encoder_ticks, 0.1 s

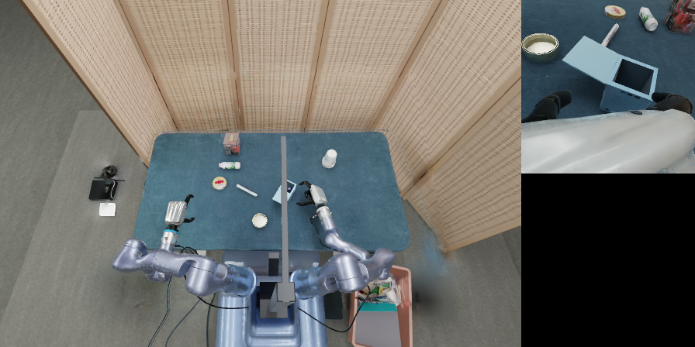R joints 14 -105 38 -86 -72 39 -10, 433 -137 104, 20 84 -51, 98 -14 16, 89, tips -2 80 135, -9 154 141, -21 78 98, -34 85 78, -49 82 69. L joints -16 -67 15 -97 81 100 7, 315 366 200, 47 -40 -79, 86 1 51, 89, tips -11 74 138, -1 150 141, 12 80 93, 28 85 80, 45 83 72. Camera -127 32 1411, 46 2 -89, 2 -100 -1
2212,851,2485,1071,1227,2488,1930,89,-2,80,135,-9,154,141,-21,78,98,-34,85,78,-49,82,69,1861,1284,2220,946,2974,3184,2124,89,-11,74,138,-1,150,141,12,80,93,28,85,80,45,83,72

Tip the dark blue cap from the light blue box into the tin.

2206,773,2499,1116,1274,2531,1922,96,-2,81,135,-9,153,141,-21,78,98,-34,85,78,-49,82,69,1861,1284,2220,946,2974,3184,2124,96,-11,74,138,-1,150,141,12,80,93,28,85,80,45,83,72
